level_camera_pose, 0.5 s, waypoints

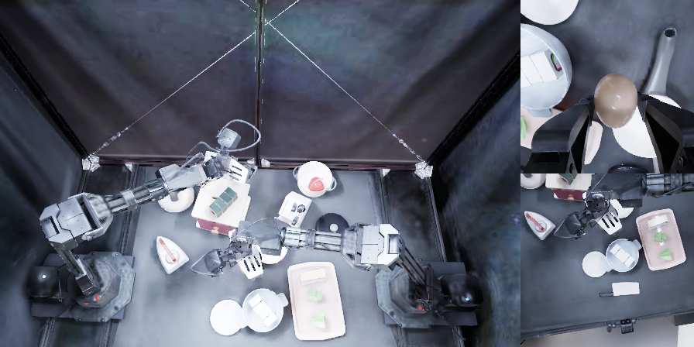R -12 1149 274, 3 99 -14, -38 14 91, 41. L -29 1058 563, 54 66 53, -81 24 53, 66. Camera 1242, 2 89 45, 100 -2 0
R497787318503599486462514591041 L493765391554566553419524553066

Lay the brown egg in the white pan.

R513788337511598485457518588000 L493765391554566553419524553067
